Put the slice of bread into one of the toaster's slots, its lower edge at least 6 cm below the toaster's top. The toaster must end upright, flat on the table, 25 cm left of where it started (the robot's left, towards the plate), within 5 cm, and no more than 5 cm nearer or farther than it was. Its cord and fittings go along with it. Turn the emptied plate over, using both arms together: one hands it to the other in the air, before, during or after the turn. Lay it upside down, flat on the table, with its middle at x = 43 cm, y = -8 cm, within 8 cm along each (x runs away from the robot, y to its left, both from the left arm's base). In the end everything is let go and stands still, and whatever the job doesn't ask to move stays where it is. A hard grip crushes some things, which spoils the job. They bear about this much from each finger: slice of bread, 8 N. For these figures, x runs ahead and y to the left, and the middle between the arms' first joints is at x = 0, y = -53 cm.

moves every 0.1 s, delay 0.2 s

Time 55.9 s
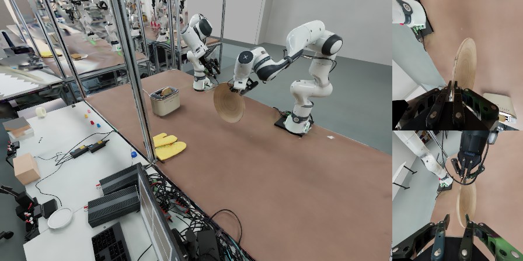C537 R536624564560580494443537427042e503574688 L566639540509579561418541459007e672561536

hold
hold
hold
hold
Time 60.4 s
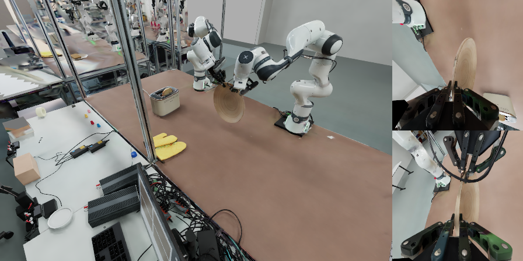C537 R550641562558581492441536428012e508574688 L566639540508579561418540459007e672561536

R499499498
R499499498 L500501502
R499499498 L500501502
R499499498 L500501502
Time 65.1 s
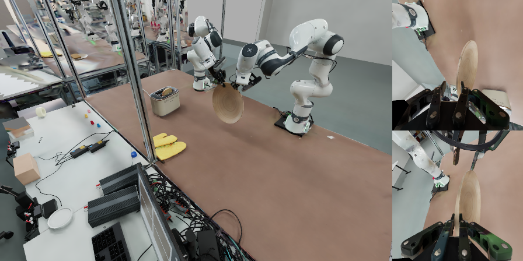C537 R550641562558581490439535429011e508574688 L567627533507578562417539460040e672561535

R525533463507520475490 L519453456
R526535461507521474490 L515461462
R527534462508522473490 L508477473
R526531463508522473490 L503489482
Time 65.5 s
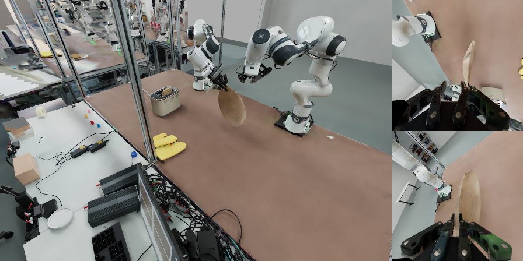C537 R555647555571569486438552441011e507578682 L573611522507578562417539460040e673562532

R526529464508522473490 L501497487
R525528465508522474490 L501500489500500497500
R524528465509522474490 L501500490499500497500
R524528465508521474490 L500500490499500497500
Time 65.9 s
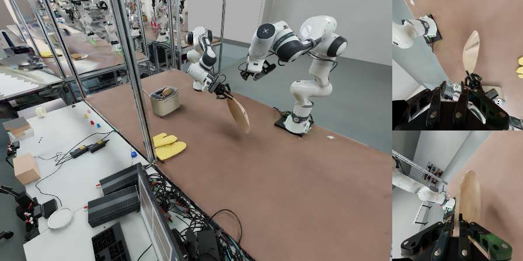C537 R563657544583550475445573460011e506586675 L575606519507578562417539460040e673562530

R523529464508521474490 L500500490499500497500
R522529462507521474490 L500500490499500497500
R521530460507522474490 L500500490499500497500
R521531460507522475490 L500500490499500497500
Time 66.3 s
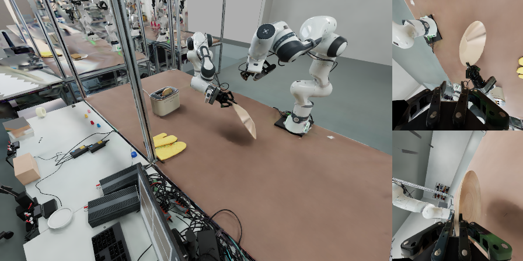C537 R571667534587528460462590480011e506596668 L575607519507578562417539460040e673562530

R521532460507522475490 L499499492
R521532461507522475490 L498499495
R521535462506519478490 L498500498
R521539464506516482490
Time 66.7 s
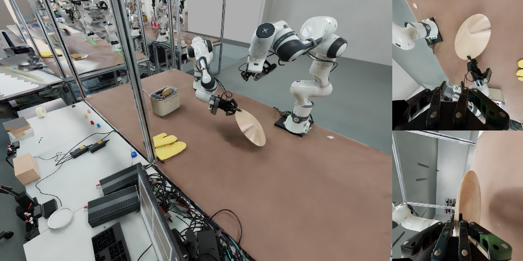C537 R578675524582510443485599494011e507608661 L575606516509579561418540460040e673563528

R519538469504511489490
R519536474502508495490
R515525482501506498490 L501500502
R511515488501504500490
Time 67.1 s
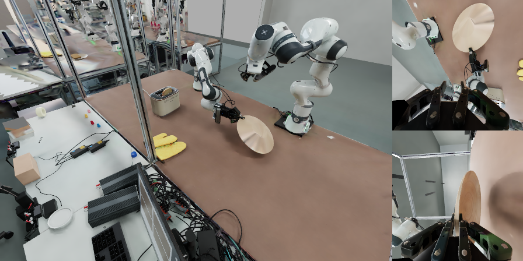C537 R582683517577501436499600500011e509620657 L575607516509578562418541460040e672564525

R508507493501504500490
R505504496501503500490
R505505498502503500490
R506507500502503500490
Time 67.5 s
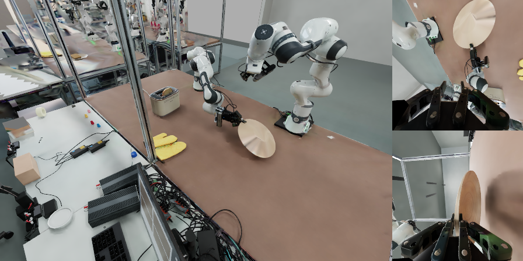C537 R584687514575499434500600499011e511628656 L574606516509578562418541461040e672564525

R507508501502502500490
R507509501502502500490
R507509501502502501490
R507509501502502501490
R507509501502502501490
R507509501502502501490
R507509501502502501490
R507507501 L502501500
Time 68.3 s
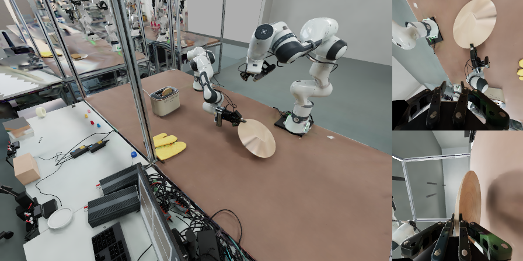C537 R583686513575499434500600499011e511628656 L574606516509578562418541461040e672564525

R506505501 L502502499
R503502500 L502502499
L502502499
R498500498 L501502499
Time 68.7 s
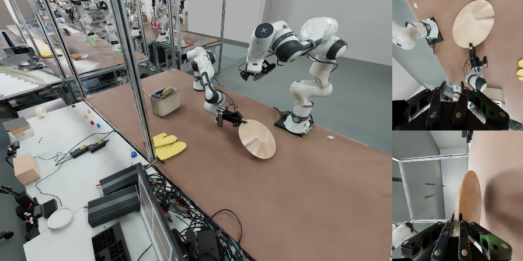C537 R585688514574501433499600501011e513628656 L575606516509579561418540460040e672564526

R498500498 L501502499
L501502500
L501502500
L501502500
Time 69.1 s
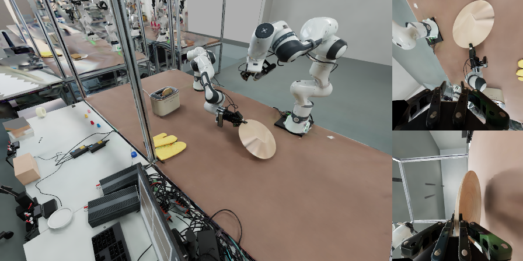C537 R585688514574501433499600501011e513628656 L575606516509579561418540460040e672564526

L501502500
L501502500
hold
hold
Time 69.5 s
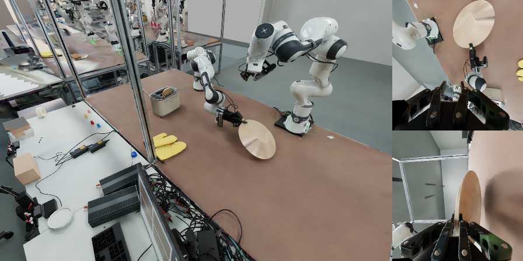C537 R585688514574501433499600500011e513628655 L575606516509579561418541460040e672564526

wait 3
R499504501
R499508501
R499507500
R499505500
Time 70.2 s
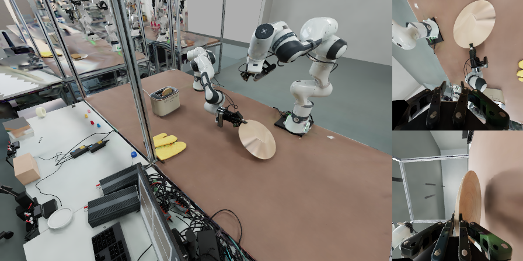C537 R585689514574501432499600500011e513629655 L575606516509579561418541460040e672564526

R499501500501500500514
R499499501501500501511
R497503503504500504521
R496509505506500506514
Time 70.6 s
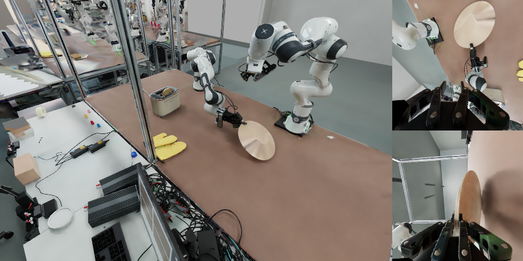C537 R585690514574501432499600500015e513630655 L575607516509579561418541460040e672563526

R495520508510499510518
R495526511512498512511
R497533513515497515520
R498537514516497517511
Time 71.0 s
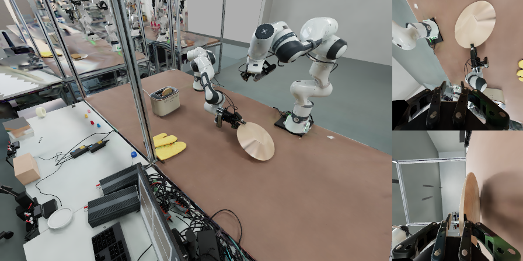C537 R583692513572506431496600504037e513629655 L575607516509579561418541460040e672563526

R500539513516497518520
R500538510516497517512
R499537507515498516510
R496538505514499516500
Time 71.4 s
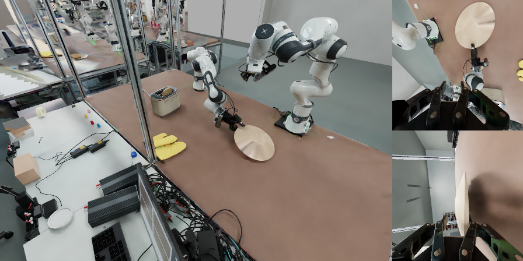C537 R582702515571524433483597517057e517629656 L575607516509579561418541460040e672563526

R495536503511499514500
R494535502510499513500
R494529501508500510500
R494524500506500509500
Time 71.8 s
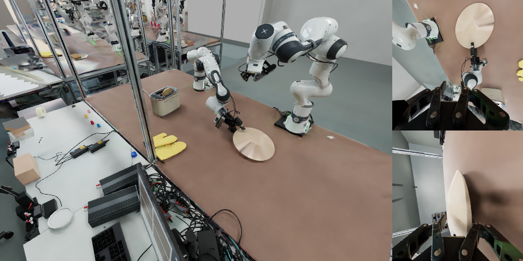C537 R583711517568541438471591528062e522630656 L575607516509579561418541460040e672563526

R495516499504500507500
R495510498503500506500
R491506501502500505500
R488504505502500504500
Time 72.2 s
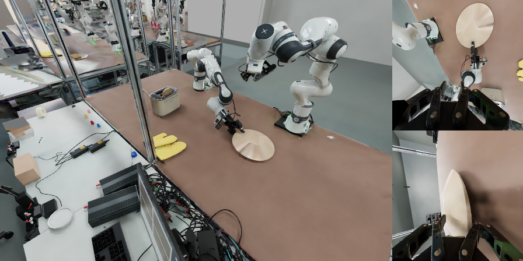C537 R582717518566547441466588532062e525634657 L575607516509579561418541460040e672563526

R484504509502500504500
R480504513502500504500
R474502520502500504500
R470498526502500503500
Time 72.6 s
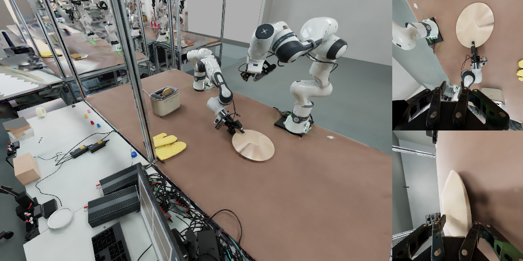C537 R581718518565547440466588532062e525633657 L575607516509579561418541460040e672563526

R465487533503499503500
R461478539503499503500
R461456542503499502500
R463439544503498502500
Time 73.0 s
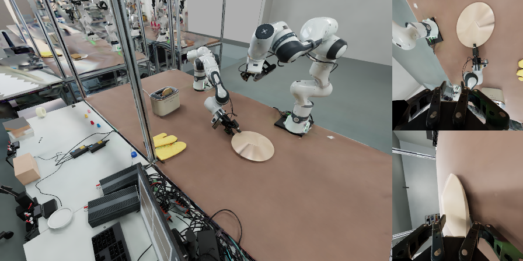C537 R574717521564548439465588532062e520625657 L575607516509579561418541460040e672563526

R469438543503498502500
R474446543504498502500
R481470538504498502500
R486491532505498501500
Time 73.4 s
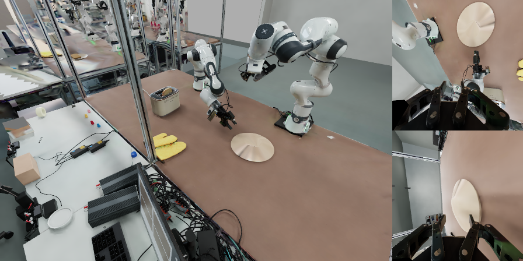C537 R567701525563547438465588531062e515610661 L575607516509579561418541460040e672563526

R489505525505499501500
R490511519505499500500
R490510515504499500500
R490507513504500500500
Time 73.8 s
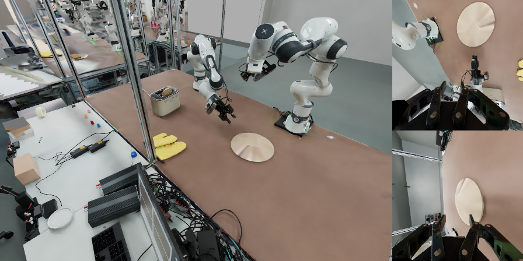C537 R565694531563548440463587531062e513600665 L575607516509579561418541460040e672563526

R489506511503500500500
R489505511503500500500
R489505511503500500500
R489505511503500500500
R489505511503500500500
R489505511503500500500
R490504510
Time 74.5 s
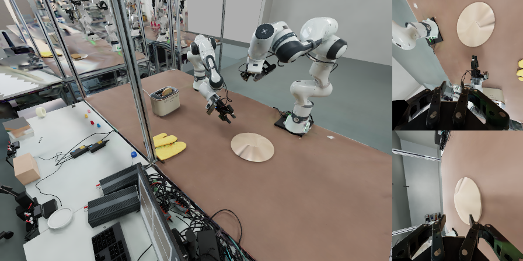C537 R565695531564549440463587532062e513600665 L575607516509579561418541460040e672563526

R493501508
R496498505
R498498504
R499498503
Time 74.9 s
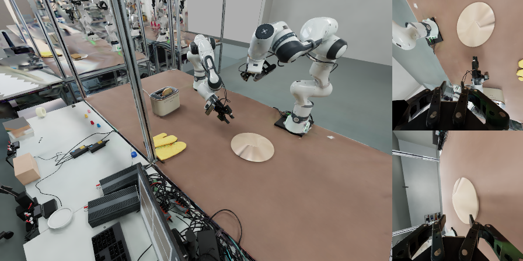C537 R563696533564549441464587533062e512599665 L575607516509579561418541460040e672563526

R499499502
R499499502
hold
hold
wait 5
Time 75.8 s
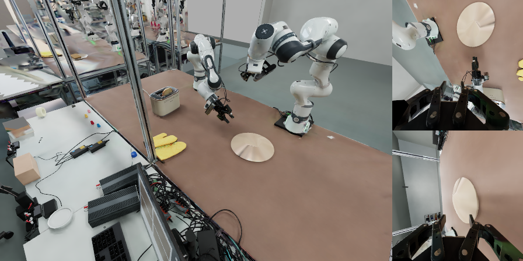C537 R563696534564549441464587533062e512598666 L575607516509579561418541460040e672563526

hold
R502502500
R502502500
R502502500
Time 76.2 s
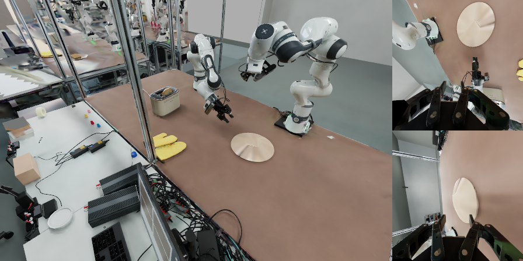C537 R562695534564550441464587534062e512598666 L575607516509579561418541460040e672563526

hold
hold
hold
hold
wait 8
